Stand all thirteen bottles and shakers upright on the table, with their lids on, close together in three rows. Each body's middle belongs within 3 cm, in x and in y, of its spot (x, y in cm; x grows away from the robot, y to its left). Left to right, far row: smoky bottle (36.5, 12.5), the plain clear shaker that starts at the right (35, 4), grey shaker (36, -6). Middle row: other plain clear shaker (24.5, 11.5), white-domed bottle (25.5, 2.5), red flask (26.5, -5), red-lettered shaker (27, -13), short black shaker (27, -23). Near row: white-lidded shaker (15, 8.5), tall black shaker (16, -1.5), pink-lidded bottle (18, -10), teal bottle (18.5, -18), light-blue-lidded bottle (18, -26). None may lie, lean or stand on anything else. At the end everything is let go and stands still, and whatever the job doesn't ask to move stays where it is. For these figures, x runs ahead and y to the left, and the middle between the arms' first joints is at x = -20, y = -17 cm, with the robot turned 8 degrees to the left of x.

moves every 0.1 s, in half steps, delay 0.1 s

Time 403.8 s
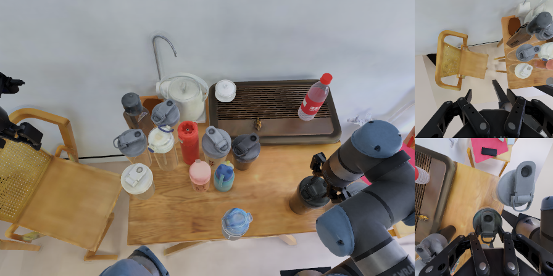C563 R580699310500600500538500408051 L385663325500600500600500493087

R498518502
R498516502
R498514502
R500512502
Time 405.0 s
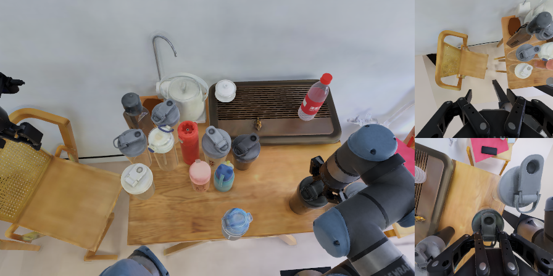C563 R580703310500600500538500407034 L385663325500600500600500493087

R500468500
R500472500
R500478500
R500486500
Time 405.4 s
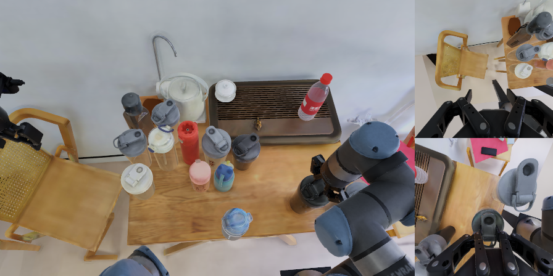C563 R580700310500600500538500407034 L385663325500600500600500493087

R500492500
R500496502
hold
hold
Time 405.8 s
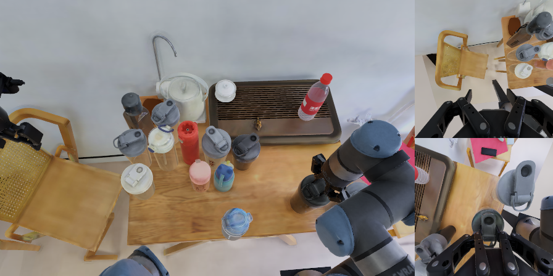C563 R580699310500600500538500407034 L385663325500600500600500493087

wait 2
R491492505
R470472514500496500490
R436442530500492500490
R392406545498486500490
R346372555500482500490
R301344558500478500490
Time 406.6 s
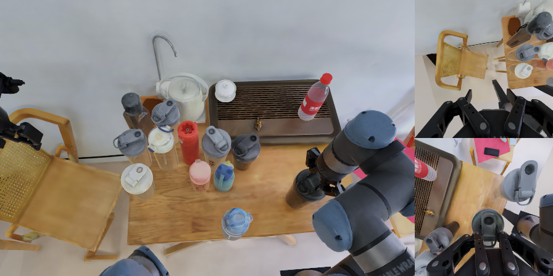C563 R575694313500600500540501408034 L385663325500600500600500493087

R333372541500482500490
R306360532500480500490
R282350515500478500490
R322380508500482500490
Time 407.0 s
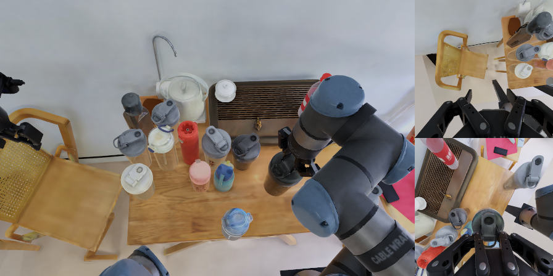C563 R554678319500600500547501412034 L385663325500600500600500493087

R294368490500480500490
R278364470500478500490
R322392469500482500490
R309388452500480498490
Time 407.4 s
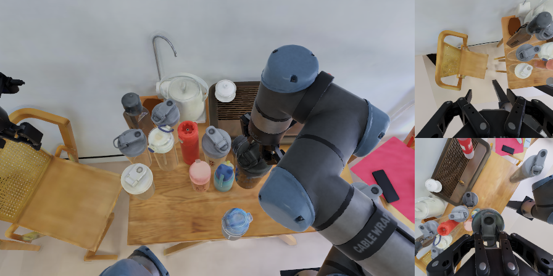C563 R527659320499600500556501417034 L385663325500600500600500493087

R313394436498480498490
R314396424498480498490
R332408422500482500490
R369430433500486500490
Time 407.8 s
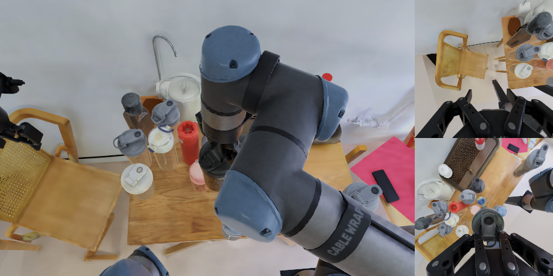C563 R504646313500600500562500422034 L385663325500600500600500493087

R413454451500492500490
R449474469
R476488483
R489496491
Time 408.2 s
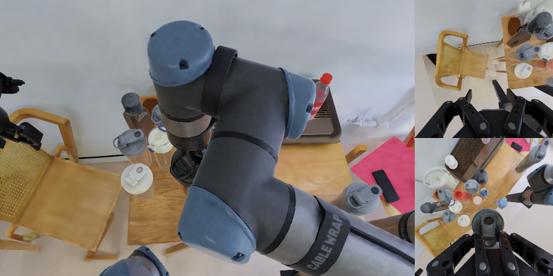C563 R492639307500600500566500425034 L385663325500600500600500493087

R495498495
hold
hold
hold
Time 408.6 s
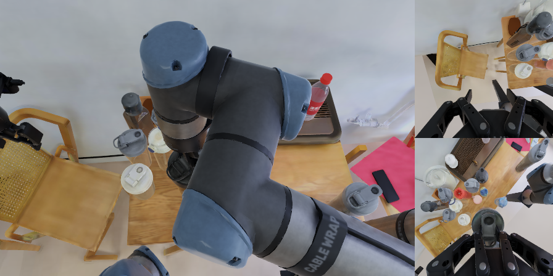C563 R491639306500600500566500425034 L385663325500600500600500493087

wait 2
R493514507
R471546521500496500490
R443596539500490500490
R416652560500484500490
R400706576500478500490
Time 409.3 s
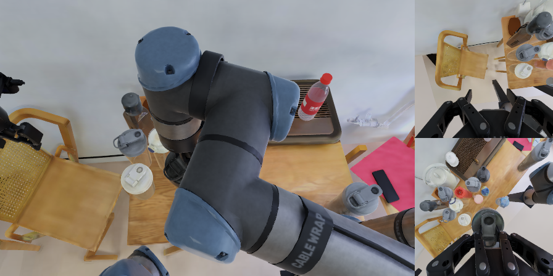C563 R487644308500600500567500426034 L385663325500600500600500493087

R419674564500482500490
R425700569500480500490
R437714569500480500490
R447728568500480500490
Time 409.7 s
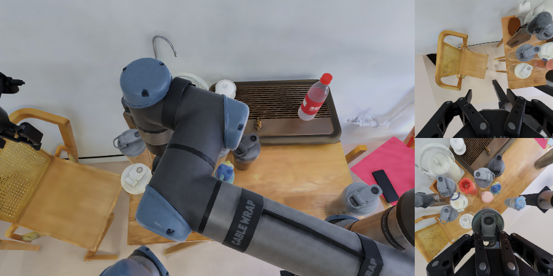C563 R477666316500600500573500431034 L385663325500600500600500493087

R460718561500480500490
R474676547500484500490
R486620530500488500490
R494572517500494500490
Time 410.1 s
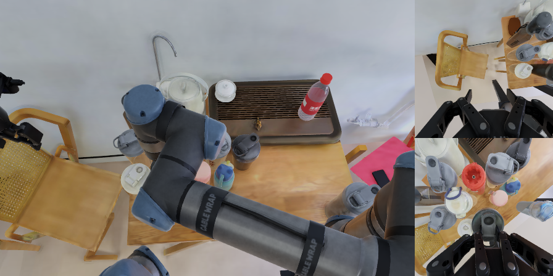C563 R471691324500600500578500437034 L385663325500600500600500493087

R499538510
R499518504
R500508502
R500504502
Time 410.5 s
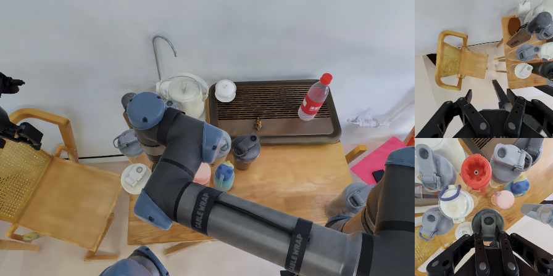C563 R470697325500600500579500439034 L385663325500600500600500493087

hold
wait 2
R500510500
R500520500
R500524498
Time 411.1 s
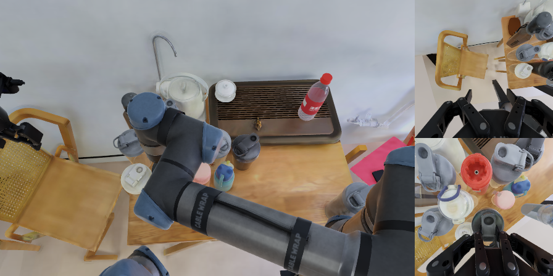C563 R470698325500600500579500439034 L385663325500600500600500493087

R500524498
R500522498
R500516500
R500512500
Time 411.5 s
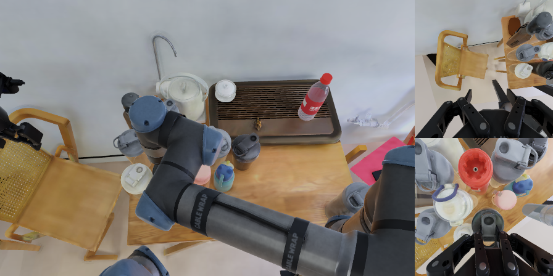C563 R470701325500600500579500439034 L385663325500600500600500493087

R500508500500500500515
R500506500500500500515
R500502500500500500515
R500502500500500500515
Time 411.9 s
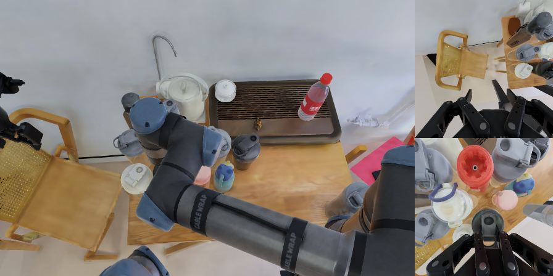C563 R470702325500600500579500439034 L385663325500600500600500493087

R500488500500500500514
R500476498
R500464498
R500454500
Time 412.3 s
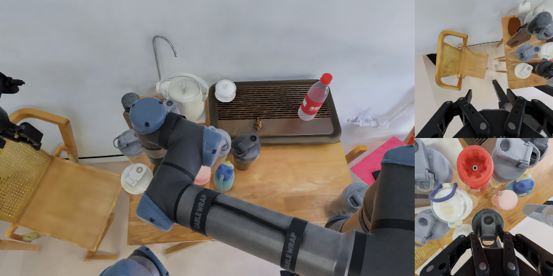C563 R471702325500600500579500439049 L385663325500600500600500493087

R500456500
R500456500500500500539
R500454500500500500539
R500462500500500500539
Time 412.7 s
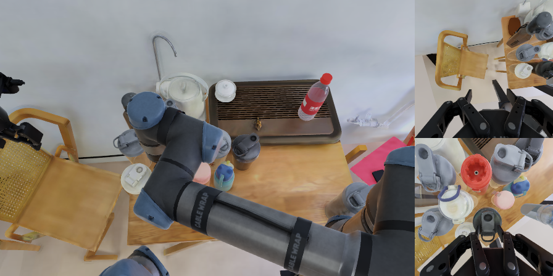C563 R471697325500600500579500439049 L385663325500600500600500493087

R500472500500500500539
R500482498500500502527
R500488498500500502513
R500492498
